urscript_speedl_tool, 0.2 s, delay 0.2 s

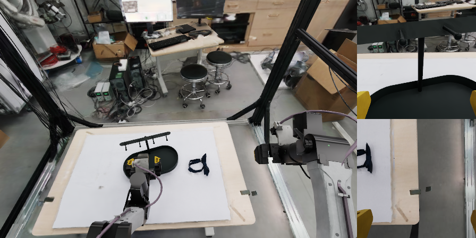R 320 564 329, -2 89 46, 100 2 1, 94. L -181 722 409, -10 18 98, 100 3 9, 94. Camera 894, -2 74 67, 100 3 0

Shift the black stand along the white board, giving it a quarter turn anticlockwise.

speedl(in_tool([0.000, 0.000, 0.000, 0.00, 0.00, 0.00]), a=5) # right
rq_move(0) # right
speedl(in_tool([-0.001, 0.002, 0.000, 0.00, 0.00, 0.00]), a=5) # left
rq_move(0) # left
